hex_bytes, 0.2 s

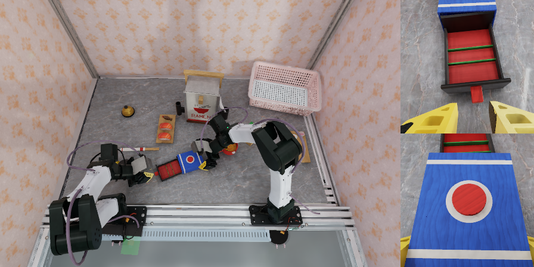R -3 912 405, -72 64 -26, -33 0 94, 78. L -206 884 332, 72 65 25, 33 0 -94, 26. Camera 939, 1 86 50, 100 -1 0

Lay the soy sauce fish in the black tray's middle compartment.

8008008008008008004258027F37F480E804800B47
